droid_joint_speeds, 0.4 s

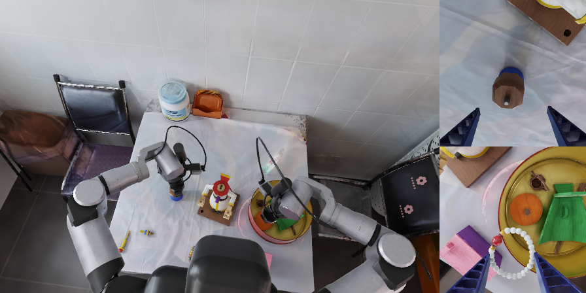R joints -83 -77 70 -119 -93 73 -63, 340 -188 215, 11 15 -98, 61 -79 -6, 50. L joints -86 61 -82 -88 91 70 109, 444 197 159, 9 -7 -99, -93 -37 -6, 77. Camera 28 0 1264, 49 3 -87, 11 -99 2

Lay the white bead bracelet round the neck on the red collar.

[-0.18, 0.41, 0.01, 0.27, 0.03, 0.14, 0.20, 0.58, 0.04, -0.21, -0.07, 0.43, 0.04, 0.13, 0.53, 0.25]
